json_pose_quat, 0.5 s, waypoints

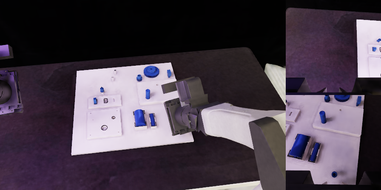R 328 -211 48, 65 8 -75, 12 -99 0, 29. L 378 227 192, 64 0 -77, 0 -100 0, 25. Camera -128 -10 731, 67 -14 -73, -21 -98 -1
{"right": {"position": [0.328, -0.211, 0.048], "rotation": [0.021, -0.934, -0.055, -0.351], "gripper": 0.029}, "left": {"position": [0.378, 0.227, 0.192], "rotation": [0.001, -0.940, 0.001, -0.340], "gripper": 0.025}}

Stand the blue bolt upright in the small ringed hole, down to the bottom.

{"right": {"position": [0.346, -0.209, 0.040], "rotation": [0.023, -0.930, -0.055, -0.363]}, "left": {"position": [0.377, 0.227, 0.192], "rotation": [0.002, -0.940, 0.000, -0.340]}}
